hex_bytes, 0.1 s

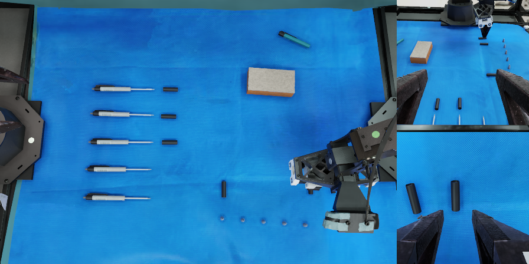R 252 713 66, -2 98 -18, -100 -1 2, 26. L -266 479 163, 100 6 -2, -2 -4 -100, 63. Camera 769, 1 97 24, 100 -1 0

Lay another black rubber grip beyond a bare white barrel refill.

7FD7FF8068008008008F5800800800800800800000
